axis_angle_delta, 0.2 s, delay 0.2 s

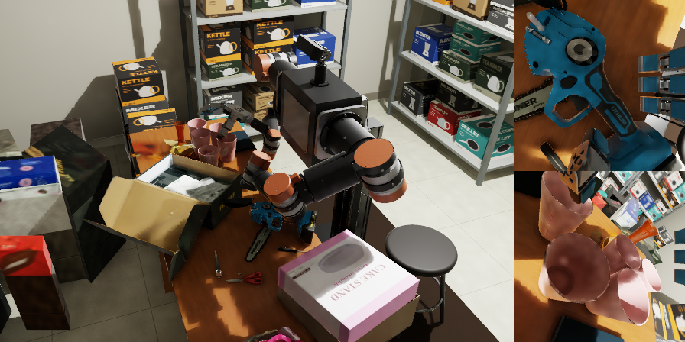R 280 -470 174, 54 1 -84, -2 100 0, 141, tips -101 -34 149, -164 -200 127, -135 -219 125, -105 -237 123. L 147 106 74, 31 13 -94, -53 -80 -29, 70, tips -101 56 141, -116 142 143, -86 155 141, -58 168 137. Camera 786 1472 1305, -28 -78 -56, -94 34 0

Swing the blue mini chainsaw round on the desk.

right gripper: 14.2; thumb: 0.0 0.0 0.0; middle: 0.0 0.0 0.0
left position: -0.2 0.0 -4.1; rotation: 0.25 0.64 0.72 0.2; gripper: 6.9; thumb: -0.1 0.1 0.0; index: 0.0 -0.1 0.0; middle: 0.0 0.0 0.0; ring: 0.0 0.0 0.0
